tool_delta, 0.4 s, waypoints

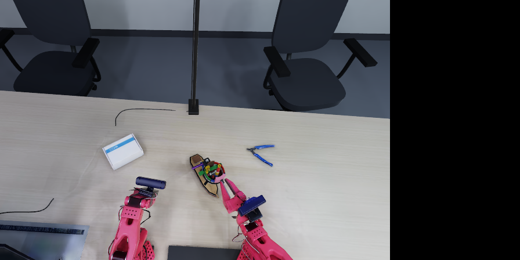R 123 727 293, -45 -4 89, -89 -4 -45, 14. L -140 784 274, 6 88 47, 98 4 -20, 18. Camera 878, 2 82 57, 100 -3 0

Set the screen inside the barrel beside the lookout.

R498502493500507500499 L500500500500500500499
